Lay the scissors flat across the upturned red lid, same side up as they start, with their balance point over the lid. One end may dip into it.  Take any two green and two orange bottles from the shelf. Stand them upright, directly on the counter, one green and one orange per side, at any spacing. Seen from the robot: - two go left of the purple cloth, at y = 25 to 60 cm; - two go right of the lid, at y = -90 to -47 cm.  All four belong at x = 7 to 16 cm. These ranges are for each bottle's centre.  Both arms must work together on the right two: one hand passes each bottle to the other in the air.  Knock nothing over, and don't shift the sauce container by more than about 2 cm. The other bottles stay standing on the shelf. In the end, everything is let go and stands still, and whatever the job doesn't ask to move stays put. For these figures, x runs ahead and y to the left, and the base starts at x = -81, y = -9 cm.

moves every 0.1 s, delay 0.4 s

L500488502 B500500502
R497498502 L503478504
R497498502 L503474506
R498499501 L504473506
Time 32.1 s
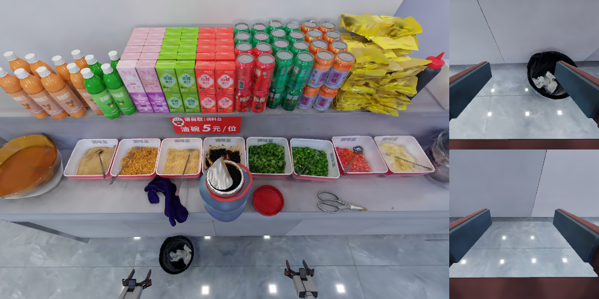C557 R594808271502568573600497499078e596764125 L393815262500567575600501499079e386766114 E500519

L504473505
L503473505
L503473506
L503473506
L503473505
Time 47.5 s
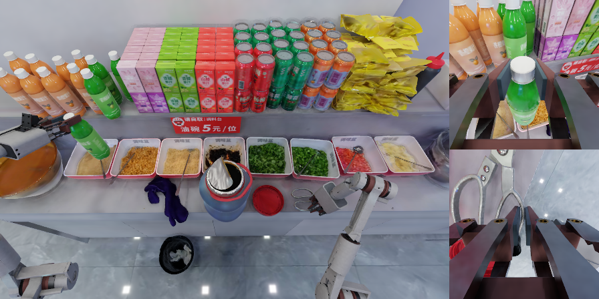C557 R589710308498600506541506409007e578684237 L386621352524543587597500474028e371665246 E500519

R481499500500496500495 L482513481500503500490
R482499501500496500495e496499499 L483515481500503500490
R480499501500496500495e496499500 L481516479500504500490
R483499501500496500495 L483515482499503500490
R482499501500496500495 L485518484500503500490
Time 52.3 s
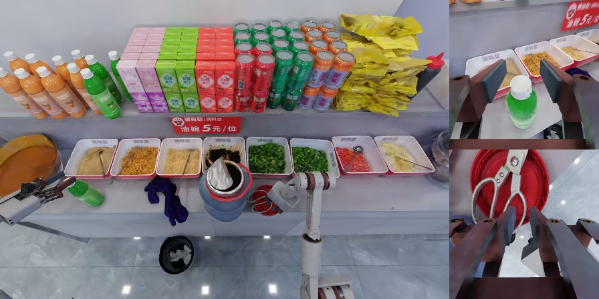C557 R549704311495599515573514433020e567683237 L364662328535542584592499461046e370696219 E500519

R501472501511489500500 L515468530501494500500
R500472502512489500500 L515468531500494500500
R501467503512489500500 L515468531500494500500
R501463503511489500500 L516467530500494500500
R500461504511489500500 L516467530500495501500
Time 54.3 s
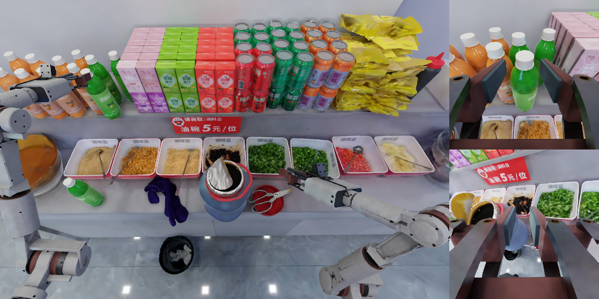C557 R548638316460565565591534523020e579670247 L390605384501543590600500500046e391640259 E500519

L500503509
L501505519
L500507518
L500506516
L500505511
L500502505
L500499502500500500460
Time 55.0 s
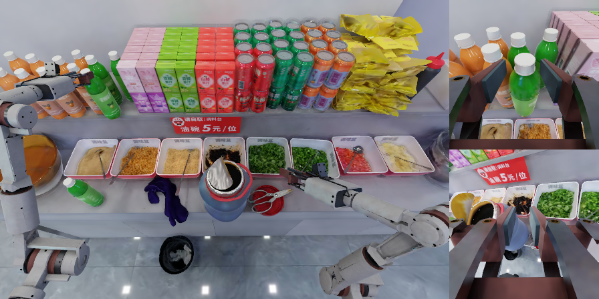C557 R548638316460565565591534523020e579670247 L389607389500542591600499500046e391639259 E500519

L500500500500500500460
L500499500500500500466
L500500500500500500473
L500498500500500500473
L500500500500500500474
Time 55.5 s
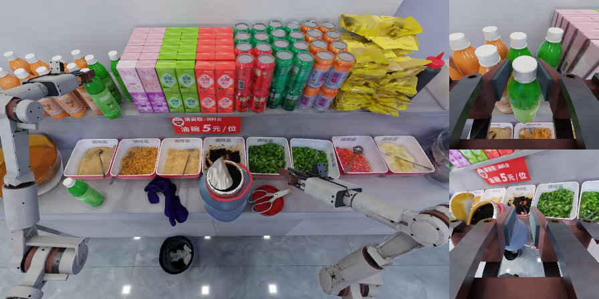C557 R548638316460565565591534523020e579670247 L389608393500542591600499500028e391637259 E500519

L502493498
L503487495
L503483494e495490501
L504482495e495489501
L501488497
L500494499
L500497500
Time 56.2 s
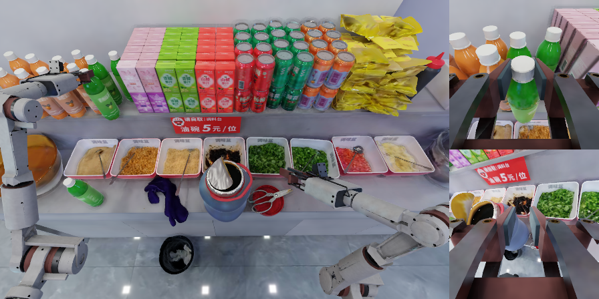C557 R548638316460565565591534523020e579670247 L390607392500544590600500500028e391636259 E500519

L500498500
L500498499
L500498500
hold
hold
hold
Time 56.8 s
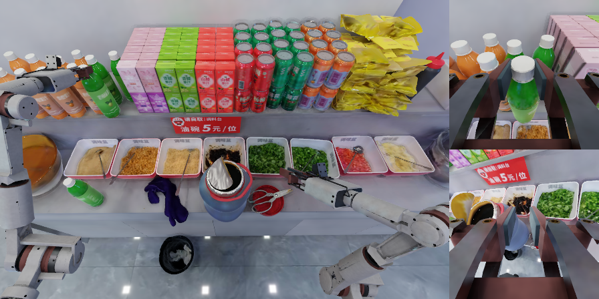C557 R548638316460565565591534523020e579670247 L391603391500543590600499500028e390634260 E500519

R498497502502499500540 L509497492
R495495503503498500540 L518496484
R493494503503497500540 L523495482
R492492504503496500528 L529495482
R492492503503496500516 L528495483
R490490504504496500506 L530495483500503500490
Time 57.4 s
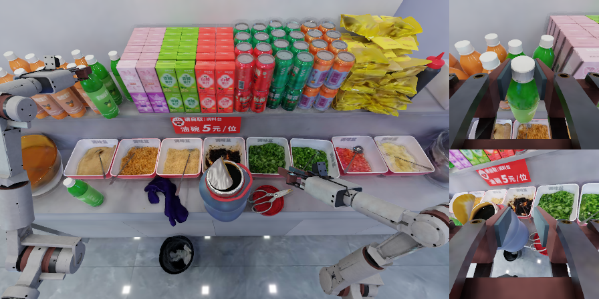C557 R547637317459563566591533525051e579670247 L393602387499543590600500501028e391635260 E500519

R489489505505495500500 L531494484500506500490
R489490505505495500500 L530494486500506500490
R489490505505495500500 L531494487500506500490
R489489505505495500500 L533494488500507500490
R489489505505495500500 L532494488500507500490
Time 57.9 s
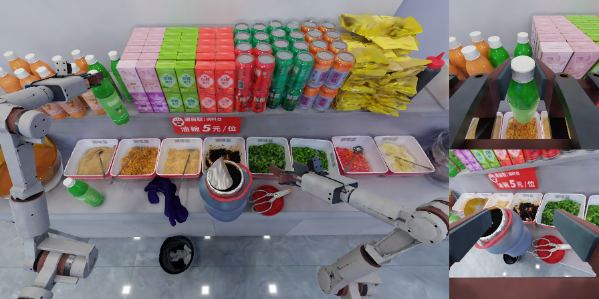C557 R542633319454559566589531533078e578670247 L407600379502543590600499498028e397638259 E500519

R489489505505494500500 L532493488500507500490
R489490505505495500500e491497500 L532493488501507500490
R489490505505495500500e491497500 L532493488501507500490e502497500
R488489504505495500500 L533494489500507500490e501495501
R489489505505495500500 L531494489500507500490
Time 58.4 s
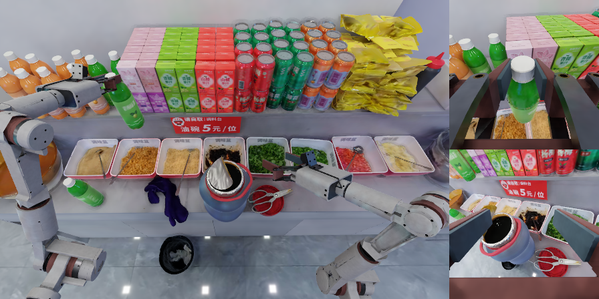C557 R536627322447552567584527547078e576669247 L426597371515544589599499484028e403638259 E500519

R489489505505495500500 L531492488500507500490
R489489505504495501500 L532493488500507500490
R489489505504494501500 L533493488500507500490
R489490505505495500500 L532493489500506500490e501493501
R489490505505495500500 L532493489500506500490e499492501
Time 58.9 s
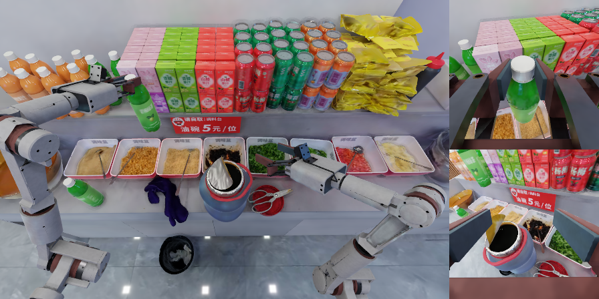C557 R530622325441546567580522556078e573668247 L441594365525543587596500472028e405637260 E500519

R489489504505495500500 L531494488500507500490
R489489505505495500500 L531493488500507500490
R488489505505495500500 L532493488500507500490
R489490505505495500500 L533493488500507500490
R489489505505495500500 L532493489500507500490e501491501
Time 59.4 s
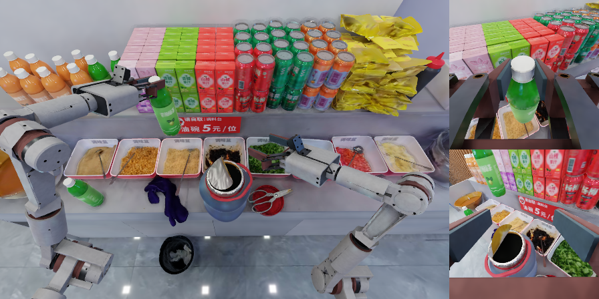C557 R524615328433539564573516566078e572666248 L460590358537543582591500459028e410633260 E500519

R489489505504495500500 L532493488500507500490e498490501
R489489505505495500500 L531493488500506500490
R490490505505495500500e504495503 L531493489501506500490
R490491504504495500500e504495503 L530493489500507500490
R494493504503497500500 L525495491500506500490e516495497
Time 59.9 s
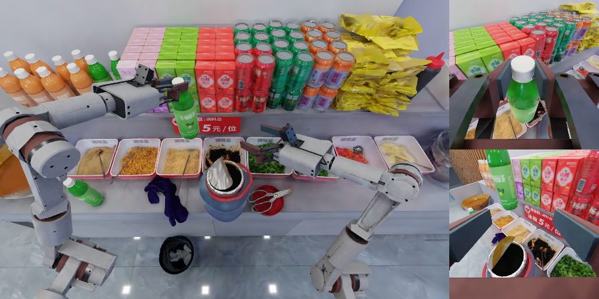C557 R517610331427533560566509575078e571664249 L479587351549543576584499446028e414630260 E500519

R495494502502498500500 L520495493500504499490e518498496
R496495502502498500500 L516497494500503500490
R497496501 L513497495500503500490
R498498501 L508498497
R498498501501499500500 L508498497
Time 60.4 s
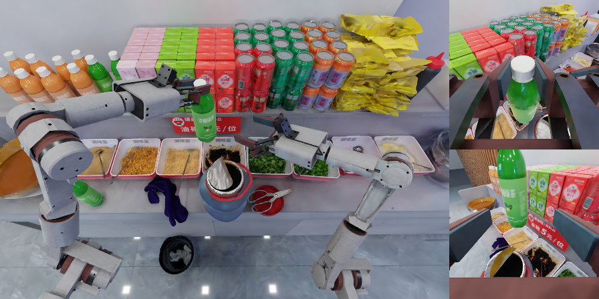C557 R513605333423528557560504580078e571662250 L492584346556543571579500438028e420627259 E500519

R497497500e500499500 L507498497500501500490
R498497500501499500500 L507499497
R499498501 L506499498500502500490
R499498501 L505498498
R498498501500499500500 L505498498
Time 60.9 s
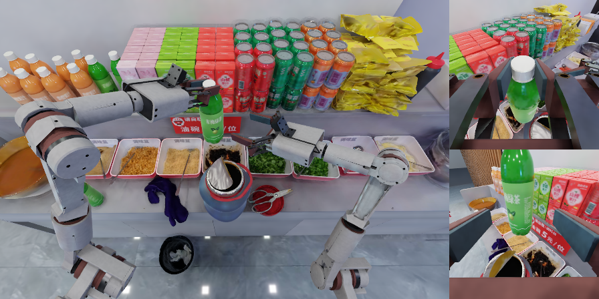C557 R511604333422527556559502581078e570661250 L497583344558543569577500436028e429627256 E500519

R498498501 L506498498
R499498500501499499500 L505499498499501500490
R500498500 L503499499e485496506
Le484498506
hold
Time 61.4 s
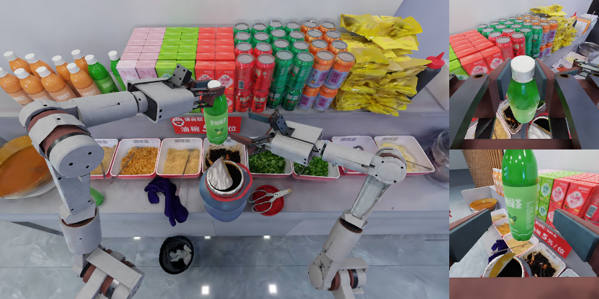C557 R511604334421526555558502582078e569661250 L499583343559543568576500435028e433627255 E500519

hold
Le492500503
Le490499503
R490501506
R481503512
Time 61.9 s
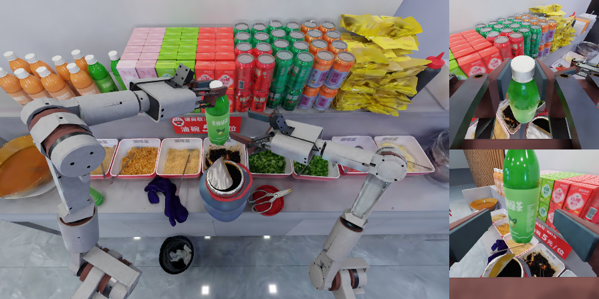C557 R510603333421526555557501582078e568660250 L500583343559543568575500434028e432626255 E500519

R477505514
R478505513
R481505511e492496498
R485503509e492497498
R490502506
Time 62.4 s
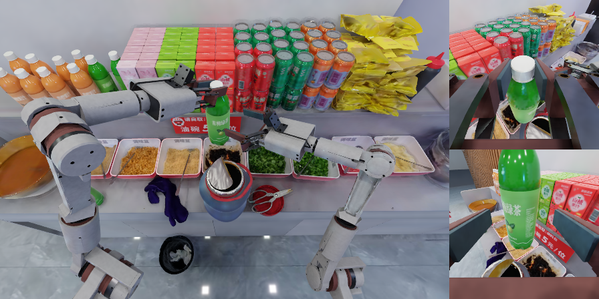C557 R505605338421525556558500582078e565660249 L500583343560543567575499434028e433626255 E500519

R492501504
R492501504e501497500
R493501504e502497500
R496502504
R496501503
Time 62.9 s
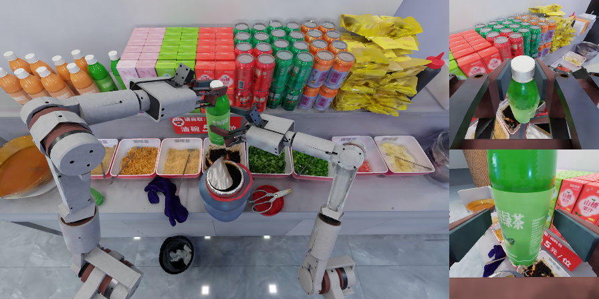C557 R498607342421525555557500582078e561658248 L500582343560543567575499434028e433626255 E500519

R496500502
R495500502
R495500503
R497500502e506498502
R499500501499499500460e507498502
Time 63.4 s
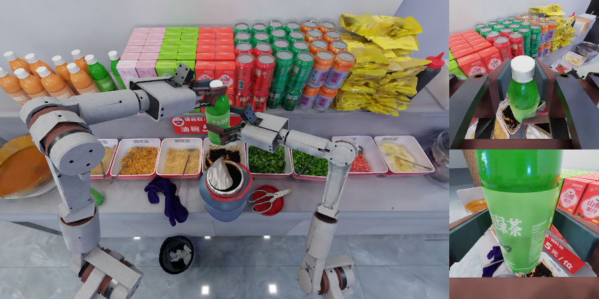C557 R495608344421526555557500582078e559658248 L500582343560543567575499434028e433626255 E500519

R500500500499500500460e508498502
R501499500500500500460
R500500501500500500460
R500499501500500500460
R500500500500500500460
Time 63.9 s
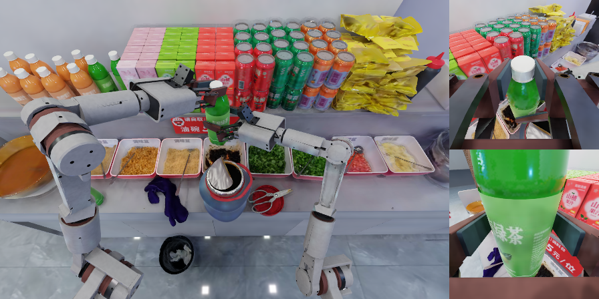C557 R493608345420525555557501582061e559657248 L500582343560543568575500434028e433626255 E500519

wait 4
L500499500500500500520
L500499500500500500520
L500499500501501500518
hold
R500498499
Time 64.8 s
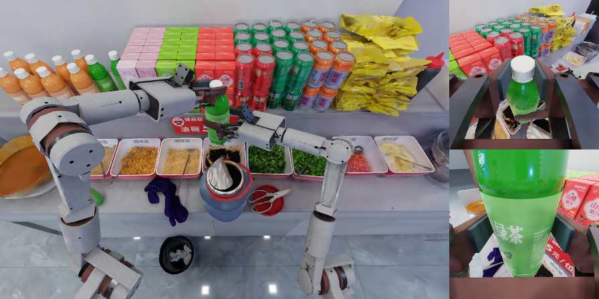C557 R493608345420525555557501582060e559657248 L500582343560543568575499434029e433626255 E500519

hold
hold
L497490497
L495481495
R510501499 L483480499500498500500e480484507
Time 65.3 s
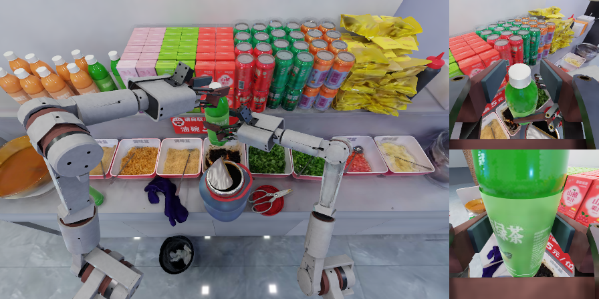C557 R493610345421527555557501582060e560657248 L500581343560542568575500434047e433625255 E500519

R520503498500502500490e518504497 L472484502499496500500e467486511
R515502500e518503500 L477490504500496501500
R520506500 L479499507501496500500
R529507497500502500490 L473505509500496500500
R531507497500503500490 L473507509500496500500e470505507
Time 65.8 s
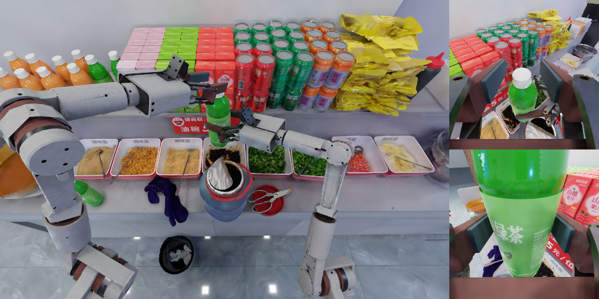C557 R495610344421526555557501582060e561658247 L496576342560542568576499434047e430622256 E500519

R531508497500503500490 L473506510500495500500e465505507
R534508497500503500490 L468507511500495501500
R531508497500503500490 L471506510500495500500
R531509498500503500490 L472506510500495500500
R532511497500503500490 L471507510500495500500e477506502
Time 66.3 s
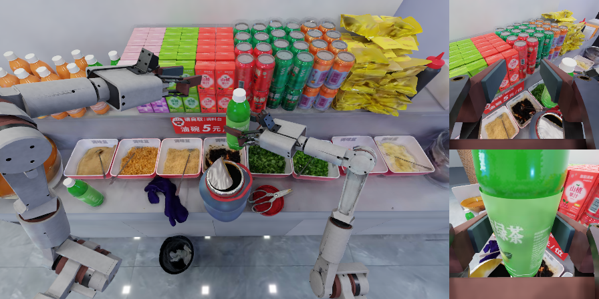C557 R510613343423526558561501580060e570663245 L481576346553542573581499442047e418622259 E500519

R531510497500503500490 L472506510500496500500e476505502
R530513496499503500490e519512494 L471506510500496500500
R531515496500504500490 L470506510500495500500
R530515497500504499490 L472506509500495500500
R528516496500504499490 L472506509500495500500
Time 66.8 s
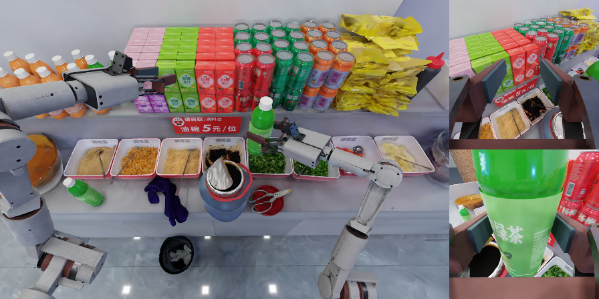C557 R525618341426526562564501576060e577669243 L467579351547542578586500449047e409625260 E500519

R529518496500504500490 L471507510500495500500
R527519496499504500490 L472507510500496500500
R527520496500504500490 L471507510500495500500
R526521496500504500490 L471506510500495500500
R526522495499504500490 L472506509500495500500
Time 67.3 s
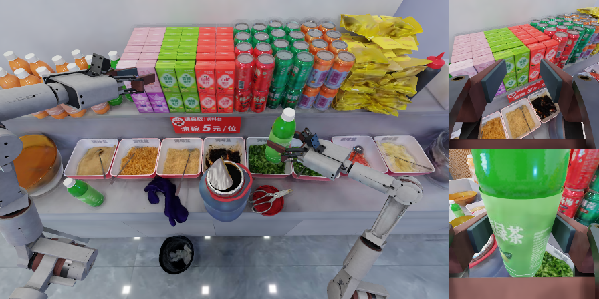C557 R542627339431527567570501571060e586677237 L451583357539542582590499457047e400628260 E500519

R525521495500504500490 L472506509500495500500
R526522496500504500490 L471507510500496500500
R524522495499504500490 L472507509500496500500e495506499
R525521495500504500490 L472507509500495500500e496506499
R526523495500504500490 L472507510500495500500
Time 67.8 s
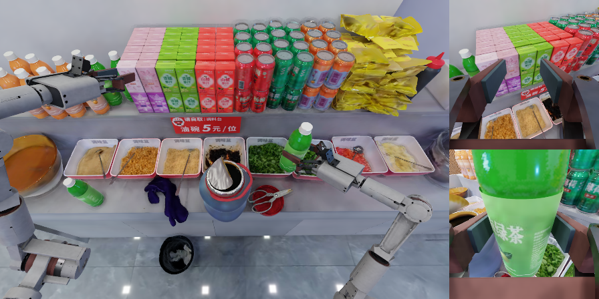C557 R555636337435527572575501567060e590685230 L437586361532542585594500465047e395631259 E500519

R525522495499504500490 L474506509500496500500
R524521495500504500490 L472506509500495500500
R525522495500504500490 L470506510500495500500
R524523495499504500490e511511482 L472507509500496500500
R524522496500504500490 L472506509500495500500
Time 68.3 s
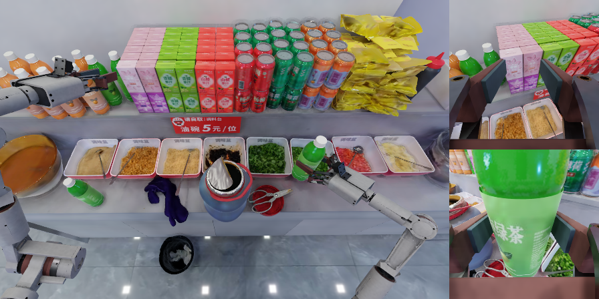C557 R570649334442527577580502560060e595694219 L420590367524542588596499474047e390634258 E500519

R524525495500504499490 L471507510500495500500
R521525495499504500490 L472507509500496500500
R517528496499503500490 L471507509499495500500
R514531497 L470506509500495500500
R513530497499502500490 L472505509500496500500
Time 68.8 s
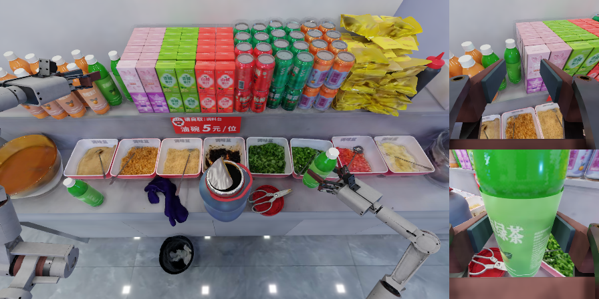C557 R582660332447526581584501555060e598699210 L406594372517542589598499482047e385636257 E500519

R508531497 L472506510500495500500
R504534498 L471506510500495500500
R502533498 L473507509500495500500
R502530498 L476507512500496500500
R500526499 L483507513500497500500
